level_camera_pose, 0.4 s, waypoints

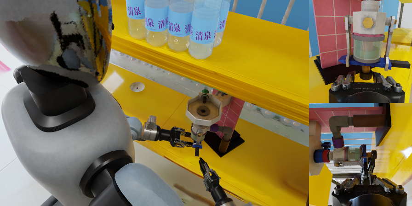R 188 855 511, -32 -1 95, -2 100 0, 19. L 186 887 634, 97 26 -3, -4 0 -100, 41. Camera 924, 0 71 70, 100 0 0
R547714378468499595498600500019 L546722409597526497496500400041

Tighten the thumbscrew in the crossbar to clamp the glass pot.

R547714378468499595498600500020 L537720409596526496496500400042
